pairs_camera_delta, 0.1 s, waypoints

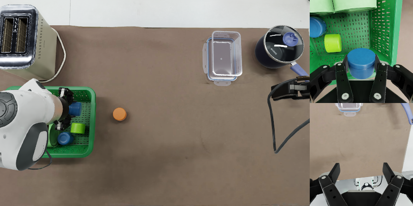R 335 -13 480, 8 14 99, 100 4 -8, 87. L -300 22 727, 0 2 100, 10 -99 2, 51. Camera 862, 2 -16 -99

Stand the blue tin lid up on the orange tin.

L: position x=+32 y=-3 z=-30 rotation rx=+4.9 ry=-14.1 rz=+6.7 grip=-40
